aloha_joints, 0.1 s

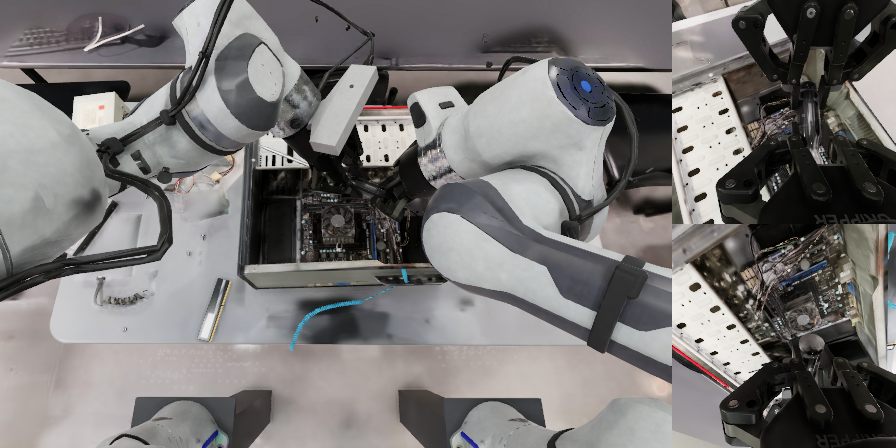R joints 59 -21 -34 -149 5 147 -46, 419 -64 246, 15 35 -93, -92 40 0, 27. L joints 10 4 -34 -124 -42 119 -67, 437 -24 243, -25 -57 -78, -92 39 0, 28. Camera 169 20 797, 33 -1 -94, 1 -100 1
[0.177, 0.068, -0.593, -2.171, -0.740, 2.083, -1.170, 0.32, 1.035, -0.375, -0.595, -2.599, 0.093, 2.574, -0.806, 0.31]

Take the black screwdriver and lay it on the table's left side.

[0.177, 0.067, -0.593, -2.171, -0.740, 2.083, -1.170, 0.00, 1.035, -0.375, -0.595, -2.598, 0.093, 2.574, -0.806, 0.00]
